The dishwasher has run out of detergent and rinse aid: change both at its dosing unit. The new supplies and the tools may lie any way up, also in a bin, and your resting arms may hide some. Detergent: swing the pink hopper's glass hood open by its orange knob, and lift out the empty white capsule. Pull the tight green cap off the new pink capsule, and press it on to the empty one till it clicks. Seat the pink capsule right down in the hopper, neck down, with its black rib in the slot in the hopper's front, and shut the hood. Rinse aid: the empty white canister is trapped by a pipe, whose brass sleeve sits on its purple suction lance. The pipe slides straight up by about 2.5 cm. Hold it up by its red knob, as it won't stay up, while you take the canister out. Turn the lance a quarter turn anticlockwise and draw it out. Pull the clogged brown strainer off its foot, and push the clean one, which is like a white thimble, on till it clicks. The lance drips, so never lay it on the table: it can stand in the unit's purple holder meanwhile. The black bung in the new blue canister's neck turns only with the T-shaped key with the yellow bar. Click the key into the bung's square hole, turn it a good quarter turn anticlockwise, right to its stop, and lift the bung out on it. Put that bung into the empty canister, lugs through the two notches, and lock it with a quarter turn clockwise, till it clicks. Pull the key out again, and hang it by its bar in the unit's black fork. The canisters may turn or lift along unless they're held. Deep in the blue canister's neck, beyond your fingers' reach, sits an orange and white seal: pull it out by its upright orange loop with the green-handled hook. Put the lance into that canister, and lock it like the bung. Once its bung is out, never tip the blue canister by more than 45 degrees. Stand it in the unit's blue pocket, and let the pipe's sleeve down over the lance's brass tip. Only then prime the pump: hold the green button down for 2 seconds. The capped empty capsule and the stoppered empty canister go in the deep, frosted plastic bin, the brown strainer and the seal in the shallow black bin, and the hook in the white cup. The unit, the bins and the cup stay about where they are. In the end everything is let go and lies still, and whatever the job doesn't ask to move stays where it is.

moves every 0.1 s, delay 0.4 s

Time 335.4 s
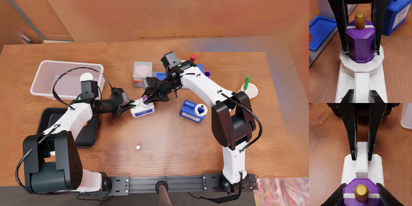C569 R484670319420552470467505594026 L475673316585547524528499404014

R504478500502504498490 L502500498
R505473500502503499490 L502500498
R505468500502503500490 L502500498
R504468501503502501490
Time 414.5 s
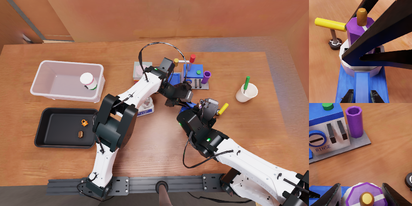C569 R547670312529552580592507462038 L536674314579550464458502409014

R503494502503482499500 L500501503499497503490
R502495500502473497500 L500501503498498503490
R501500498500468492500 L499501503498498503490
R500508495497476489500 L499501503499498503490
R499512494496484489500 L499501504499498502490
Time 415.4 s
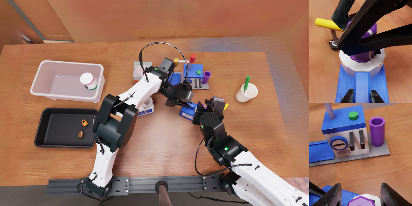C569 R547667314502548588599514490037 L536674314579550464458502409014

R503513494496497494472 L499501504499498502490
R503513494496497494490 L499501504499498502490
R502513494496497494490 L499501504499498503490
R502513494496497494490 L499501503499498503490
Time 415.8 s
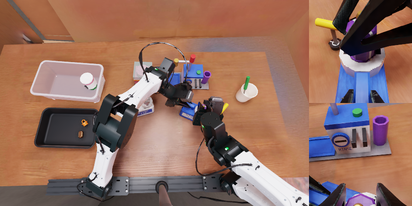C569 R547667314502548588599511492029 L536674314579550464458502409014

R502513494496497494490 L499501504499498502490
R502513494496497494490 L499501504499498502490
R502513494496497494490 L499501503498498503490
R503513494496498494490 L499501503499498503490
R503513494496498494490 L499501504499498502490
R503512495497498495490 L499501504499498502490
R503513495497498495490 L499501503499498502490
R503513494497499495490 L499501503499498502490
R504513494496499495490 L499501503499498502490
R504513495496499495490 L499501503499498502490
R503513495496499495490 L499501503499498502490
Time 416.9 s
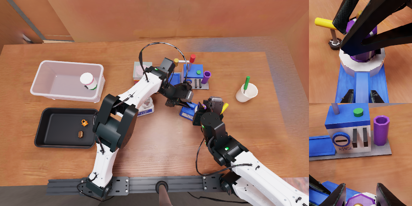C569 R547667314501548588599510493029 L536674314579550464458502409014

R503513495496499495520 L499501503499498502490
R503512495496499495520 L499501503499498502490
R503512495497499496516 L499501503499498502490
R505504498 L499501503
R506502499501503498500 L499501503
R506499500501504499500 L499501503
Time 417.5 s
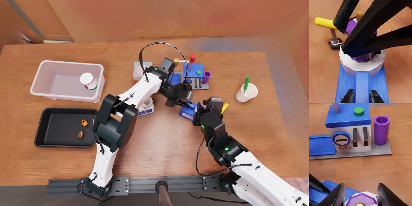C569 R547668313500550587600508495039 L536674314579550464458501409014

R505499500501497499500 L499500503
R504499501502490499500 L499501503
R502499500502484499500 L499501503
R499498500502481499500 L499500503
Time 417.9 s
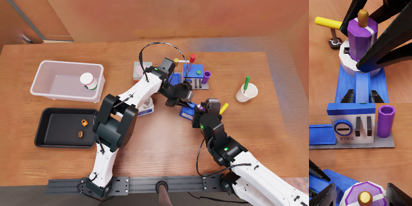C569 R546671312498552585600506498047 L536674314579550464459500409014

R497497500502479499500 L499500503
R495497499502478499500 L499500503
R495497499502484499500 L499500503
R494497499502490499500 L499500503
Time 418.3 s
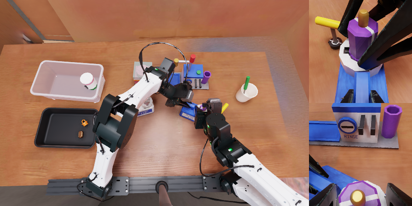C569 R547671312489552584599506509047 L536674314579550464459500409014

R497496500502496500500 L499500503
R502496501 L499500503
R505496502502502500500 L499500502
R506496503502503500500 L499500502
